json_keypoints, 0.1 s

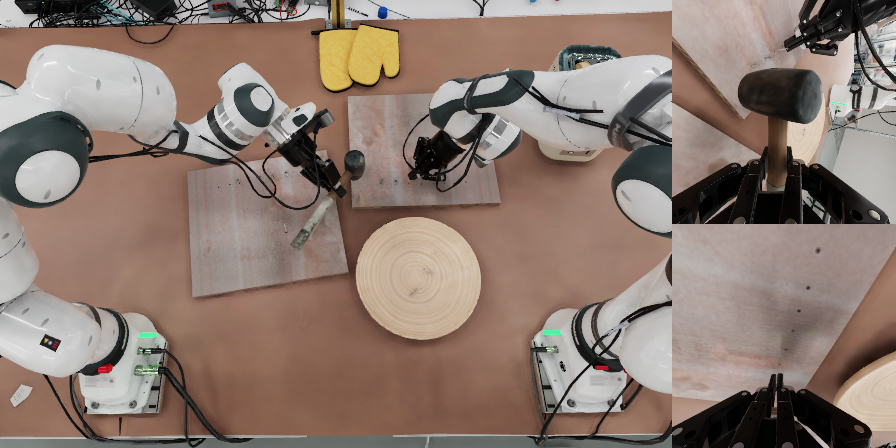R 405 -178 58, -13 48 -87, -96 -27 0, 6. L 330 16 124, -51 -62 -60, -34 -49 80, 26. Camera -97 -4 1034, 36 3 -93, -1 -100 -3
{"right": {"points": [421.4, -235.5, 162.2, 417.8, -174.9, 57.9, 392.7, -182.1, 57.8]}, "left": {"points": [390.7, 90.9, 195.3, 322.2, 5.1, 141.8, 337.8, 27.6, 105.3]}}

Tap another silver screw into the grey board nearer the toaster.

{"right": {"points": [419.5, -236.5, 161.8, 412.9, -177.0, 57.3, 393.5, -182.5, 57.3]}, "left": {"points": [390.7, 90.9, 195.3, 326.5, 11.4, 131.7, 333.4, 21.3, 115.5]}}
